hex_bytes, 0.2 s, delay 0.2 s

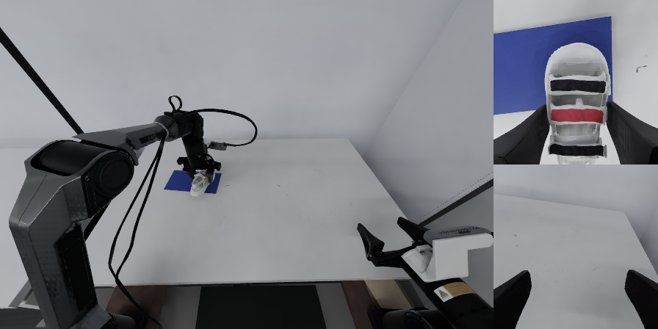R 310 379 177, -6 30 95, 99 -10 9, 88. L -159 455 395, -1 100 -2, 98 0 -20, 52. Camera 514, 0 70 71, 100 1 0

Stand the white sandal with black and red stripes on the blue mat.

80080080080080080000082877584C7FD804804DFB
